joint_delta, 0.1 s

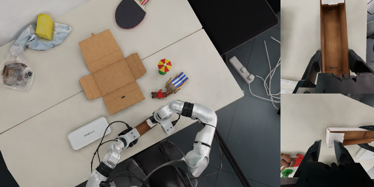R joints -71 -62 65 -4 -18 -48 64, 234 -102 47, -2 21 -98, -7 98 21, 33. L joints -53 54 -58 -24 -35 48 -29, 223 31 13, 4 -57 -82, -100 -8 0, 51. Camera 223 -8 1354, 12 -7 -99, -50 -87 0

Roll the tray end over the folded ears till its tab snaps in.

R500500500500501500500501 L500500500500500500500499
